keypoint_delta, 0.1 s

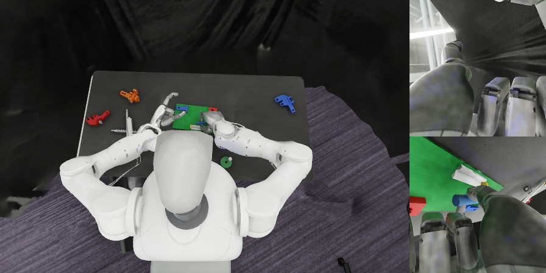R -1 1197 442, -40 92 7, -6 5 -100, 12, tips -34 -89 192, -34 -107 192, -17 -77 100, 3 -78 93, 23 -84 83. L -97 1066 477, 95 0 32, -30 26 92, 96, tips -58 44 200, -61 158 197, -20 75 101, 1 77 96, 18 80 85. Camera 1240, 1 95 30, 100 -1 0

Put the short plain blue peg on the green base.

R499502498493498487494497511t500500500 L503508496499501501501502502t500500500i500500500
